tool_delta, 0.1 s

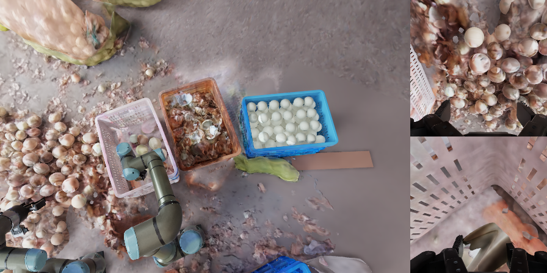R -397 1501 231, 5 94 -32, -95 14 26, 54. L -803 1192 65, -11 89 45, -97 1 -25, 88. Camera 1612, 1 95 31, 100 -1 0

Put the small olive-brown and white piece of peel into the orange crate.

R482471433499497500460
